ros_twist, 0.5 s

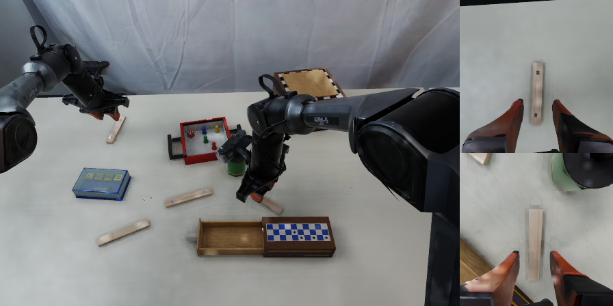R 322 -103 38, 1 1 -100, 77 -63 1, 32. L 564 288 68, 33 -5 -94, -13 -99 1, 34. Camera -75 -37 592, 68 0 -73, -3 -100 -3

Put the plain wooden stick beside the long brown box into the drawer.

right_twist: {linear: {x: -0.001, y: 0.000, z: -0.029}, angular: {x: 0.00, y: 0.00, z: 0.00}}
right_gripper: {position: 0.033}
left_twist: {linear: {x: 0.000, y: 0.000, z: 0.000}, angular: {x: 0.00, y: 0.00, z: 0.00}}
left_gripper: {position: 0.034}
